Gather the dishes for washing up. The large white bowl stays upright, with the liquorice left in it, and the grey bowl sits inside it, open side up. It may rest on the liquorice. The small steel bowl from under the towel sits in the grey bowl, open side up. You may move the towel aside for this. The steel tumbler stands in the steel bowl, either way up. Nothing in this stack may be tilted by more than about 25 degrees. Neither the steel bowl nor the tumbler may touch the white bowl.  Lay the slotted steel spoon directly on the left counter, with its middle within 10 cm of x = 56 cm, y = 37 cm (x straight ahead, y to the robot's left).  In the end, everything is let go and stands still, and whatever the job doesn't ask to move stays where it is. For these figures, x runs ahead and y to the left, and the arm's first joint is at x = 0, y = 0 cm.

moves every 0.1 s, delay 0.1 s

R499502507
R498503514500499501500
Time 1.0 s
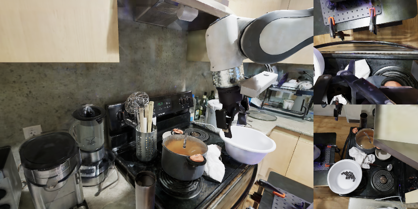C518 R566558365532595499424525441084e655468328

R495507532499499503500
R492510549499498505500
R489515568498497507500
R488518580497496508500
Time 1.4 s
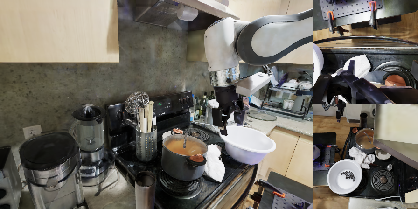C518 R564560376528596499423521440084e652468331

R486520586497496508500
R484519589497495508500
R481518590497495508500
R480517590497495508500
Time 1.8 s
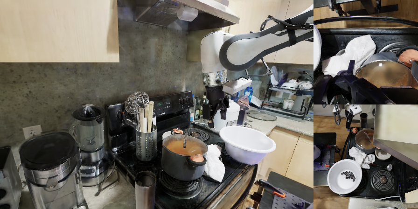C518 R561565397520598497423513437084e647467339

R479517591497495508500
R479517592497495508500
R478517593497495508500
R478518593497495508500
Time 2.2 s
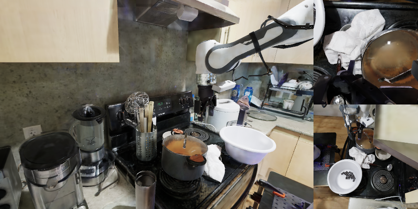C518 R557571423511599495425505434084e637469352

R476520592497495509500
R474522591496495510500
R473528588496495510500
R472535587496495510500
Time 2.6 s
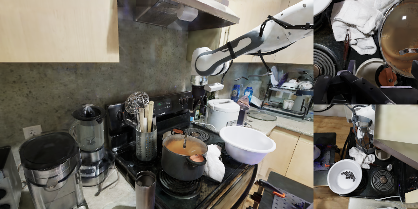C518 R554577448504600493428498431084e628474368

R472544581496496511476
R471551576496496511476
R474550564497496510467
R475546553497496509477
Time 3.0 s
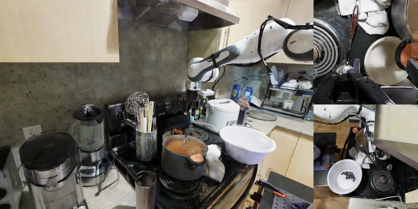C518 R549590469496599489431489428066e620486384

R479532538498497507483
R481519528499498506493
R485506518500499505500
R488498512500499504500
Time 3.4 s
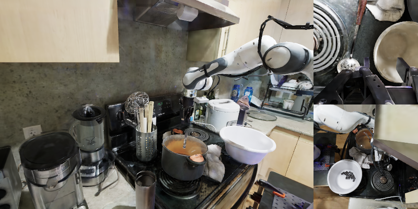C518 R545602479492599487433485427044e615496395

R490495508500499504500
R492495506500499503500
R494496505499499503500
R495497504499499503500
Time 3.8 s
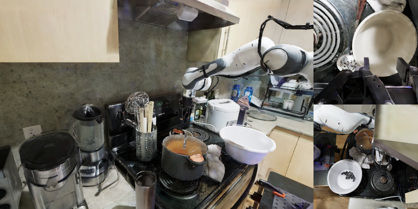C518 R544602481491599488434485427045e614498396

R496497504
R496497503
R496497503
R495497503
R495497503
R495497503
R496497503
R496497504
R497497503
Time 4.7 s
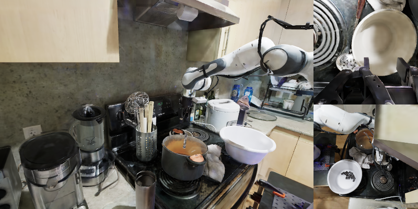C518 R543602481490599488434484426045e615498396

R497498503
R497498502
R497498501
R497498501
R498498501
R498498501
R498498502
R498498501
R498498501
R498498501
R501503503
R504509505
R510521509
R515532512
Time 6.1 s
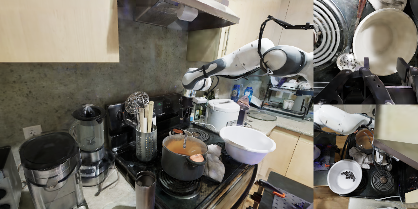C518 R544603482490599487434483426045e615499397

R519540515
R521545516
R517542513
R512536509
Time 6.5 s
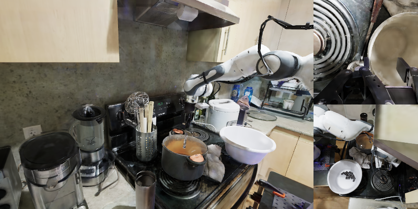C518 R550615486490598486434483427045e615503401

R504530504
R499525500
R496520499
R496517498
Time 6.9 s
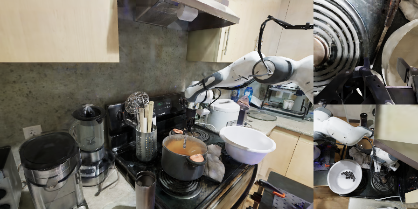C518 R553625487489598486434482427045e615508404

R497510499
R497505500
R498501500
R498499500
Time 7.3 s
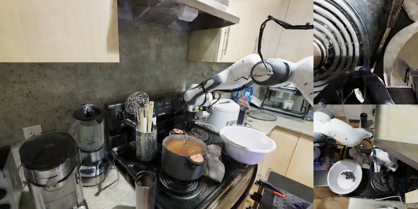C518 R552628487489598486434482427045e615509405

R498499500
R498499500
R498499500
hold
hold
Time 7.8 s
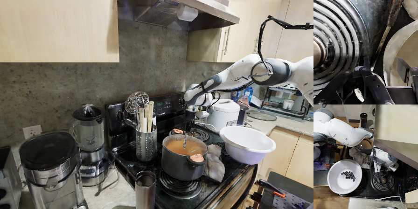C518 R552628487489598486435482427045e615509405

hold
R501499498
R501499498
R502499499
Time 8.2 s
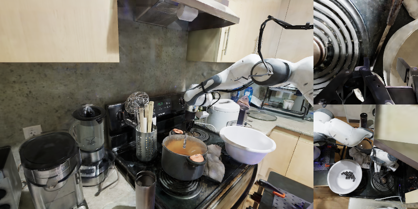C518 R551628487488598487435482426045e615509405

R502498499
R502498499
R502498499
R502498499
R502498499
R502498499
R502498499
R502498499
R502498499
R501498500
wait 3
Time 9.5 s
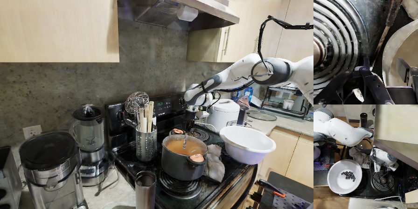C518 R551628487488598487435482426045e615509404

hold
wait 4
R500500500500500500460
R500500500500500500460
R500500500500500500460
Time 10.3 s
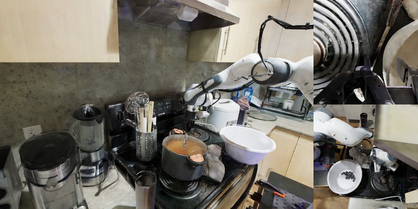C518 R552628487488598487435482426037e615509404

R500500500500500500469
R500500500500500500479
R500500500500500500488
R501501500500500499492
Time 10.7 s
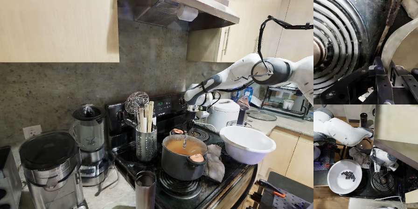C518 R551628487488598487435482427008e615508404

R501501500500500499492
R501501500500500499492
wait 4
R502494500501500498492
R503488501503500497492
R506477504505500495492
R510466506507501493492
R516458512507501493492
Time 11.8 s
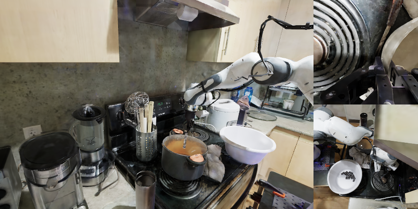C518 R552626487491599489435486425008e614507403

R520452516507502494492
R527451519506502495492
R532452519506502495492
R537450513503502496492
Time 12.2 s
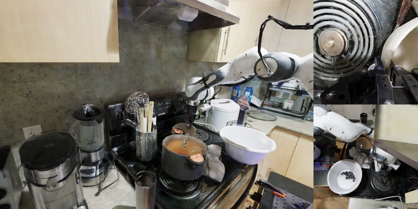C518 R559615494497600498434497425008e615502400

R540448506501501498492
R546440496498501501492
R553433489497500503492
R559430481495499504492
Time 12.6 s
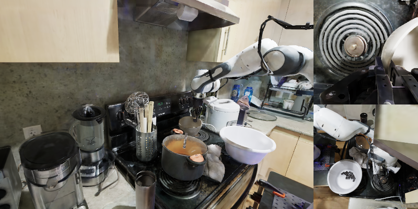C518 R570604497499600499433499426008e620496397

R561429475495499505492
R561436466495499506492
R562444460495499507492
R563457452495499507492
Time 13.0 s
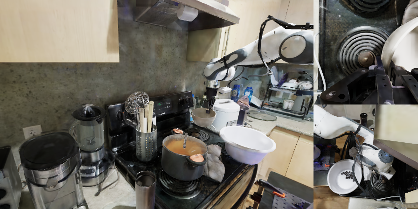C518 R589586493497600494433494426008e630485389

R564468446496499506492
R564479441497499505492
R562487438498499505492
R558492438498499505492
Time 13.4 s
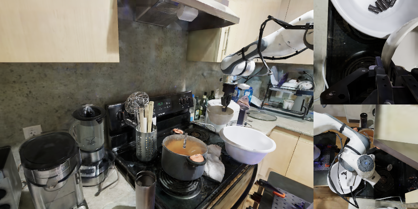C518 R613580478494599488433487427008e640475375

R556496441500499505492
R545501452501499505492
R536505461502499505492
R521504474503499504492
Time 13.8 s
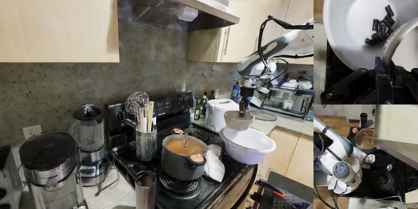C518 R629582464492598485433483427008e646470364

R511502485503499503492
R502497496503499503492
R498492502504500502492
R497489506504500502492
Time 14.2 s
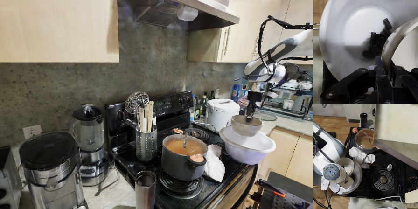C518 R634586457490598484434481427008e648469359

R497488507504500502492
R497488507503500502492
R497488507503500502492
R497488508503500502492
R497488508503500502492
R497488508503500502492
R497488508503500502492
R497488508503500502492
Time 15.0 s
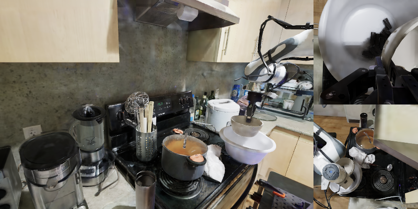C518 R634586457489598485434481427008e649469359

R498489507503499501492
R499491506
R499495504
R499498503
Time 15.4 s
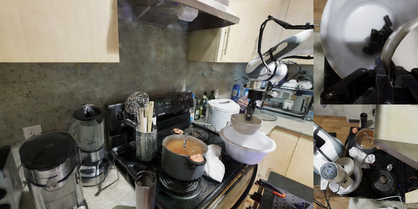C518 R634583458488598487434483427008e649469357

R499499503
R499500503
R499500503
R499508503
R499516503
R500535503
R500552503
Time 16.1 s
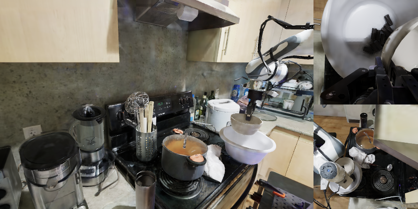C518 R634584458488599488434483426008e649469358

R500567503
R500575503
R500568503
R500559504
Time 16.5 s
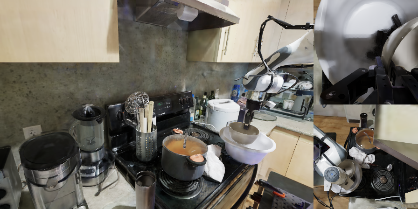C518 R634600458488599488434483427008e647471365

R499546504
R499537504
R498529503
R498525502
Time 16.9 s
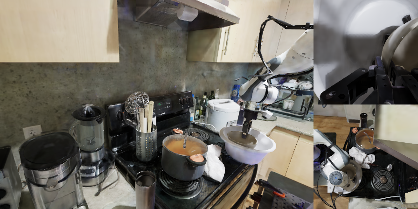C518 R634614458489599487434483427008e645474374

R498518502
R498512501
R498508501
R498506501
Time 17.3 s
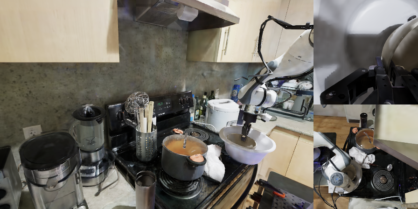C518 R634618458489599487434483427008e644475377

R498506501
R498506501
R498505501
R498504501
R499503502
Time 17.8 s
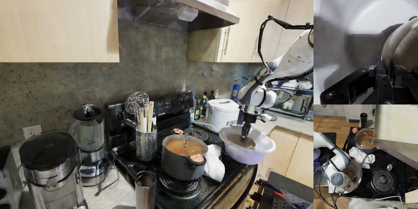C518 R634619458489599487435483426008e644476378

R499501502
R499500502
R499500502
R499500502
R499500502
R499500502
R499500502500500500522
R500500502500501500522
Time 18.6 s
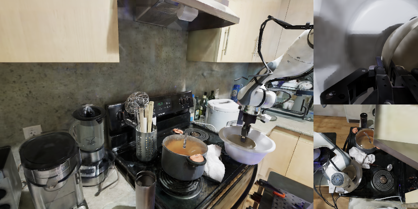C518 R634619458489599487435483426009e644476378

R500501501500501500522
R501502499499500500512
R502503497
R502503497
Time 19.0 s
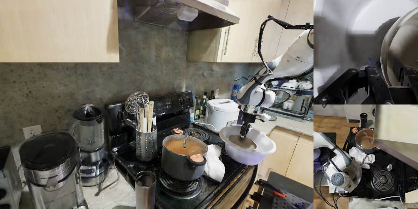C518 R633618459488599488434483426031e644476378

R502503496
R502504496
R502504496
R502504496
R502504496
R503504496
R503497497
R504490498
R505473500
R507458502
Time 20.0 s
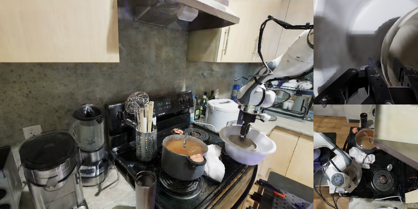C518 R633618460488598488434483427031e644476378

R502445496500501499500
R499437489
R486439473501504497500
R474443460501506496500
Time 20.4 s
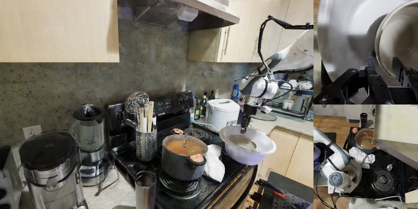C518 R632604461486598488435482426031e646473371

R460460444502507495500
R452476432502507495500
R449490424503508495500
R451498423503508495500
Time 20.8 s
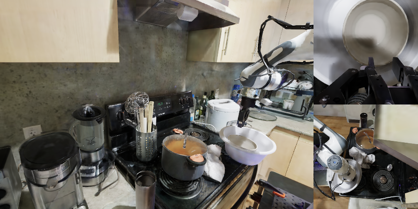C518 R619592450487598489431483430031e647468355

R452502425505509495500
R452504428506509496500
R452511431506509496508
R452518432506510497508
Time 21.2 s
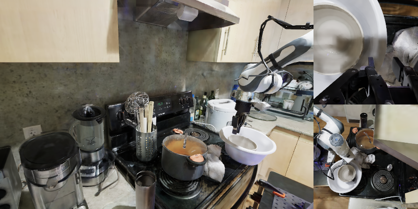C518 R602592429490599491426487434032e648467341

R456531439506510498533
R461541445506510498526
R471544457505509499538
R477544467503508499529
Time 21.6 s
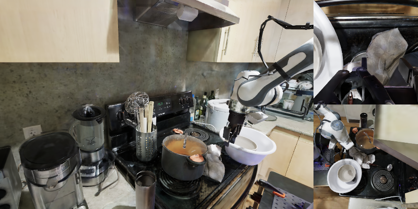C518 R587600412492600497421492439055e647467335

R485535479502506499524
R490527486501505499515
R494517492501504500506
R497510495501503500500
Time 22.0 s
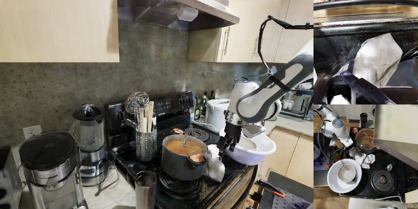C518 R582610405493600499419494442084e643467339

R499505496
R499503496
R499502496
R499502496
R499502496
R499502496
R499503496
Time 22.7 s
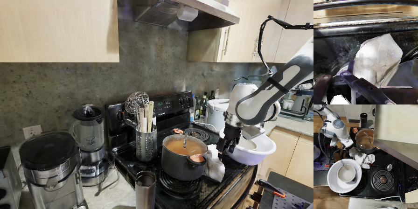C518 R582611405493600499418494443084e642467341

R500503496
R502503497
R502502499
R502502499
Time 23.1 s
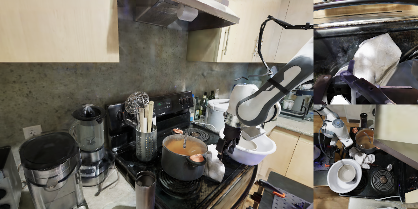C518 R581611404493600500418494444084e642467340

R502502499
R502502499
R502502499
R502502499
R502501499
R502501500
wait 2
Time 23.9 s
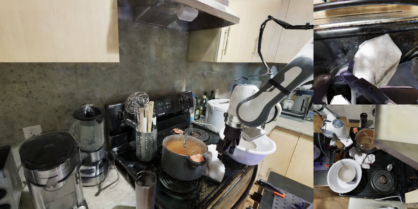C518 R581611404493600500417494444084e642467340

hold
hold
hold
hold
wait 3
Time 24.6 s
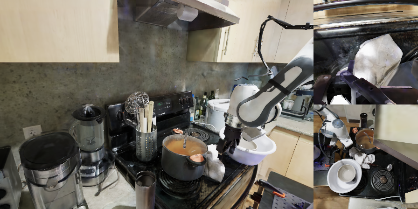C518 R582611404493600500418494444084e643467341

hold
R500508500
R499516501
R499533503500498500500
R498547504499497500500
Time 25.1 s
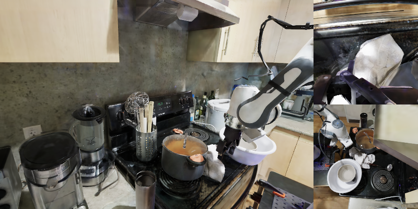C518 R582614405493600501418495443084e640468345

R497551504498497500500
R497551504498498500500
R497544505
R496538506
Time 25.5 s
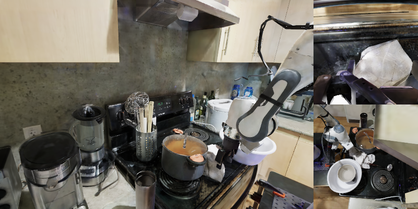C518 R582628404493600501420495440084e633470358

R495532507
R495529507
R494525506
R494523505
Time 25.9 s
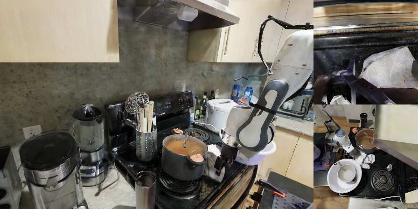C518 R583636405493600501420495441084e628474368

R494516504
R495510504
R496507504
R496505504
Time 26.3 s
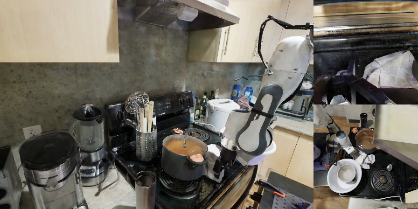C518 R582639405493600501420494440084e625476372

R496504504
R496504504
R496504504
R496504504
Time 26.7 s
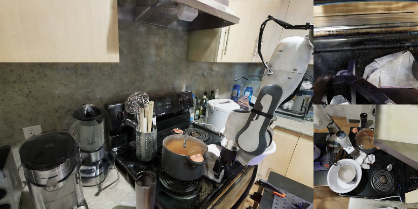C518 R582639405493600500420494441084e625476372

R497504504
R498503503
R498501503
R498500502
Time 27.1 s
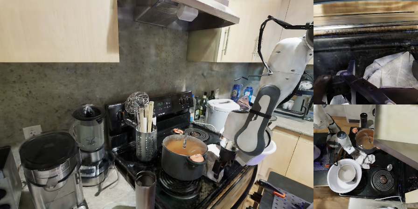C518 R581640405493600500420494441084e624477373

R498500502
R499500502
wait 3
R499499501500500500460
R499499501500500500460
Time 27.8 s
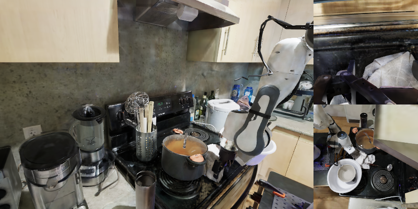C518 R581640406493600500420494441083e624477373

R500500500499500499460
R503501498499500499460
R504503497498500499460
R505504496498499498460
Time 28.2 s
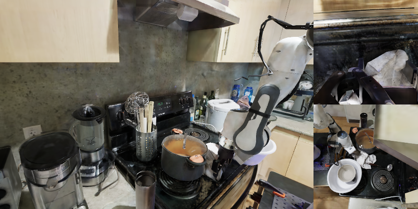C518 R580639407492600501419494441057e625477373

R507506495498500498460
R507506495498500498460
R507506495498500498460
R507506495498500498490
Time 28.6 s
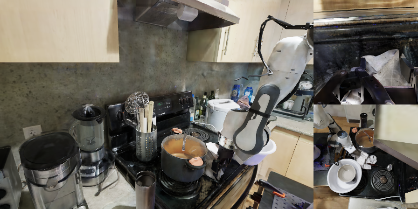C518 R579639407492600502419494441054e625477372

R507506495498500498490
R507506495498500498490
R507506495498500498490
R507498494498499498490
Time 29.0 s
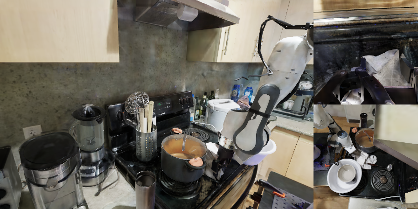C518 R579639407492600502419494441054e624477372

R507490494498499498490
R507478495498498498490
R507466495498497498490
R506453498498497498460
